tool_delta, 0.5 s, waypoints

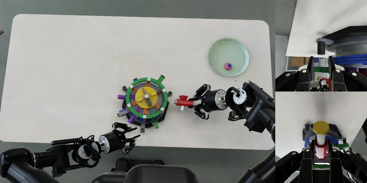R 219 1206 210, -51 86 6, -11 1 -99, 27. L -9 1287 99, 75 58 32, -39 0 92, 30. Camera 1358, 0 98 21, 100 0 0

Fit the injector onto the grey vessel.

R485503521499502500473 L499500529500500500501
